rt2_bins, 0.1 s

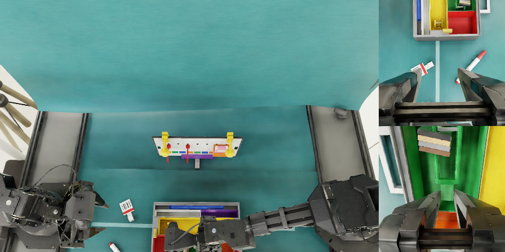R -92 -34 47, -11 4 -99, 99 -1 -11, 15. L -32 234 226, 0 -58 -82, -100 0 0, 48. Camera -147 -4 1031, 42 3 -91, 2 -100 -2

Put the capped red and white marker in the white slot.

0 128 128 129 128 128 128 255 128 128 128 128 128 128 54
